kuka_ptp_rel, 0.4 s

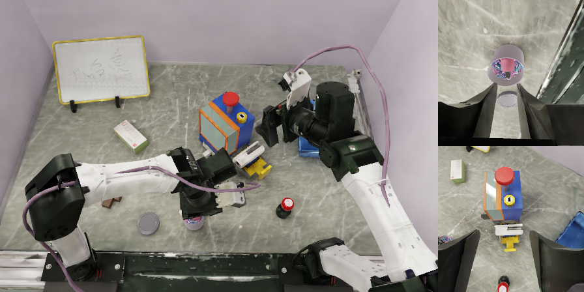R joints 17 61 63 -30 -19 -9, 296 -162 290, 72 55 -42, 61 -79 0, 76. L joints -64 98 71 -53 3 19, 138 26 83, 2 -19 -98, -99 -13 0, 29. Camera -175 -14 938, 52 -3 -86, 1 -100 4

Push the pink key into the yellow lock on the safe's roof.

R: GRIP(76.3)
L: PTP_REL {A1 -0.41, A2 2.15, A3 -1.26, A4 3.55, A5 -0.07, A6 -0.34}
L: GRIP(29.0)
